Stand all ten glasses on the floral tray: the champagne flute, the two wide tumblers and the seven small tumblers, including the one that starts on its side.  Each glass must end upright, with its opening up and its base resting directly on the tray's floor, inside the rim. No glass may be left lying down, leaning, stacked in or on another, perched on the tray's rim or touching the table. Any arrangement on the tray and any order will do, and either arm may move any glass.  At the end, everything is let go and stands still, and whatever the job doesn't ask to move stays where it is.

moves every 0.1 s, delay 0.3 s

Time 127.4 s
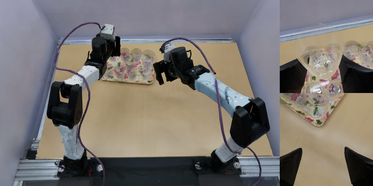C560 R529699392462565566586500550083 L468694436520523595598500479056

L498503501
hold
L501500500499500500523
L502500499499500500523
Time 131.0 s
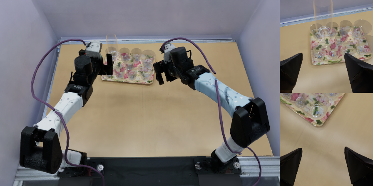C560 R529699392462565566586500550083 L459683401520524595598499479083

hold
hold
hold
hold
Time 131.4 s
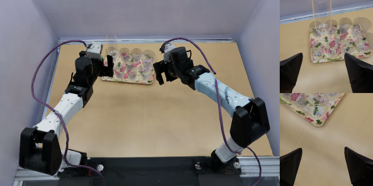C560 R529699392462565566586500550083 L460684400520526594598500479083

hold
hold
hold
hold
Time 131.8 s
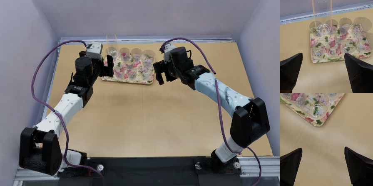C560 R529699392462565566586500550083 L459684400520526594598500479083

hold
hold
hold
hold
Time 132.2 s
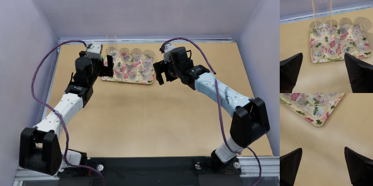C560 R529699392462565566586500550083 L459684400520526594598500479083

hold
